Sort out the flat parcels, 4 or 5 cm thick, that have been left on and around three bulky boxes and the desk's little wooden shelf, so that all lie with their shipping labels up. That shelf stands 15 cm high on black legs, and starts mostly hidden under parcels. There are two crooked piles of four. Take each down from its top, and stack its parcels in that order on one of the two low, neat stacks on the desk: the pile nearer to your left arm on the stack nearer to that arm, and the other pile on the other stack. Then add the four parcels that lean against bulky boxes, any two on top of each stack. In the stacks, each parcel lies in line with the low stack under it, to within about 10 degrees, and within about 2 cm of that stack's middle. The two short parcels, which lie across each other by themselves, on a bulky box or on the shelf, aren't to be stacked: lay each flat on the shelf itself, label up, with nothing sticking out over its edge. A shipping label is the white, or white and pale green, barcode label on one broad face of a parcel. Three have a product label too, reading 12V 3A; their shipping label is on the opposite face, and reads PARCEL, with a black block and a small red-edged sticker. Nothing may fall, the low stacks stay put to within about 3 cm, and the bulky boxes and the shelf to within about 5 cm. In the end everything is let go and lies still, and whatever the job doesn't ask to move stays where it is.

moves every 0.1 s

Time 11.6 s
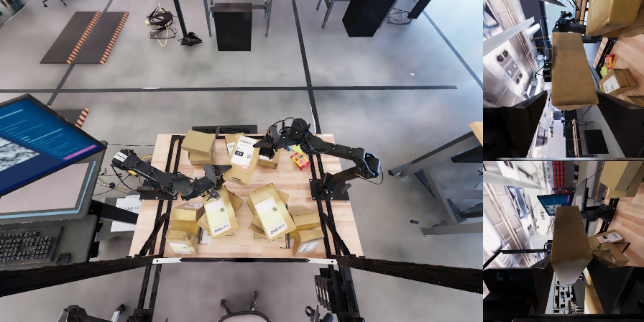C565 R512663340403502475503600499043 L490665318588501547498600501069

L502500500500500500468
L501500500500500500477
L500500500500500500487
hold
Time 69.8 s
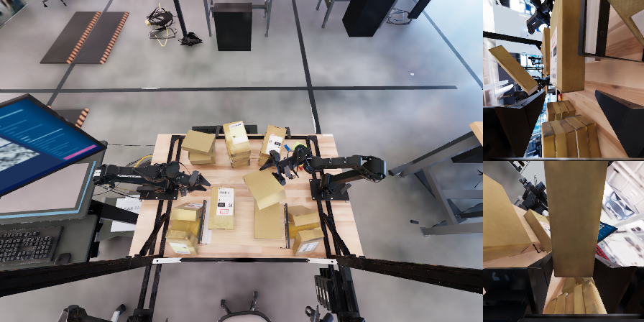C565 R523695324407505463472423558048 L458714314590535474464593500079

R516497532449515480490 L499505500501502495500
R516497532449516482490
R517498533449517485490
R517498532449517487490
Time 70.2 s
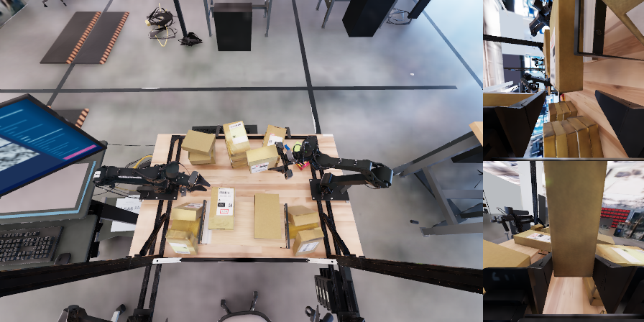C565 R530695336402509481480489597048 L458716314591531473468595501079

R518499532448518491490
R519500532448519493490
R519502531447520496490
R518503530447520497490
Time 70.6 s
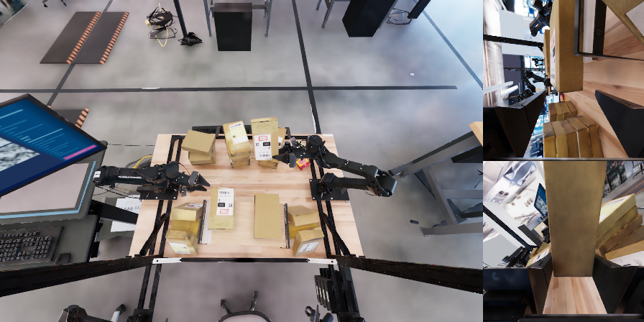C565 R539695350401513504512566574048 L458715314591531473468595501079

R517505528449520500490
R516506527450519502490
R513508522458517503490
R512508519465515503490
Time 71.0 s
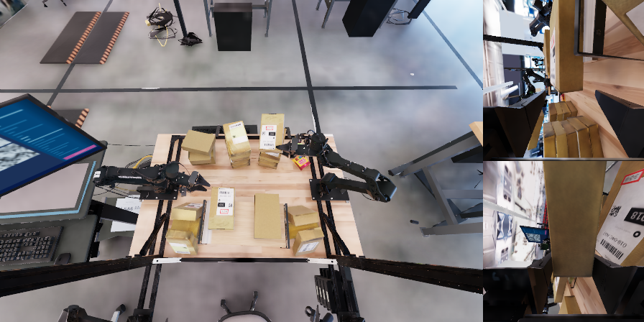C565 R545698360404518521522597514048 L458715314591531473468595501079

R508505512476510503490
R506504509484507502490
R503501503493503501490
hold
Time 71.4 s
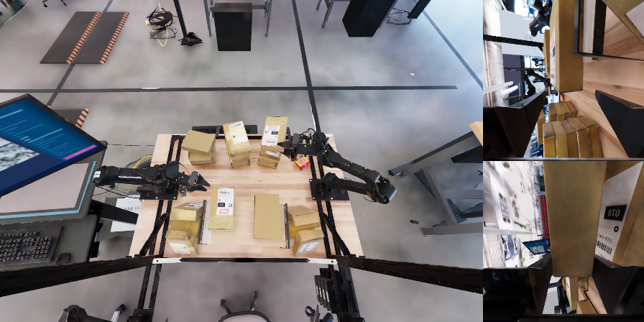C565 R547700363406521526520598493048 L458716314591531473468595501079

hold
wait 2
R499507499501502500490 L506500502
R498515498501503500490 L513499503500499500500
R499518499 L521501499
